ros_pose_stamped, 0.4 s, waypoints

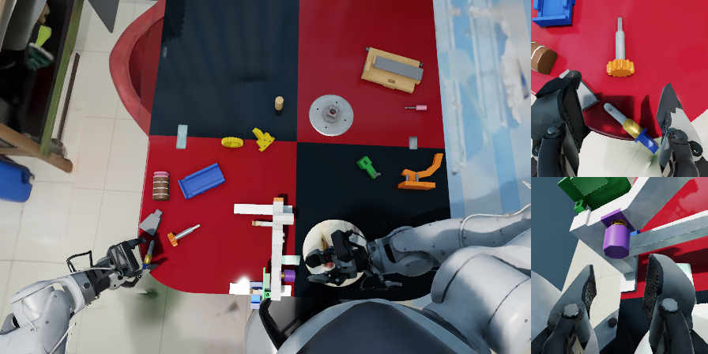R 157 -91 115, 47 86 -19, 70 -49 -53, 40. L 446 199 120, -4 -77 -64, -97 19 -17, 59. Camera 253 -33 994, 17 -14 -97, -64 -77 0
right_pose: {position: {x: 0.1567, y: -0.0912, z: 0.1152}, orientation: {x: -0.746, y: -0.194, z: -0.435, w: 0.466}}
right_gripper: {position: 0.0401}
left_pose: {position: {x: 0.4463, y: 0.1992, z: 0.1199}, orientation: {x: 0.546, y: -0.721, z: 0.325, w: 0.276}}
left_gripper: {position: 0.0590}

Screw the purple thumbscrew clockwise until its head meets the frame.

right_pose: {position: {x: 0.1520, y: -0.0908, z: 0.1144}, orientation: {x: -0.709, y: -0.267, z: -0.528, w: 0.384}}
right_gripper: {position: 0.0402}
left_pose: {position: {x: 0.4463, y: 0.1993, z: 0.1199}, orientation: {x: 0.546, y: -0.721, z: 0.325, w: 0.276}}
left_gripper: {position: 0.0591}
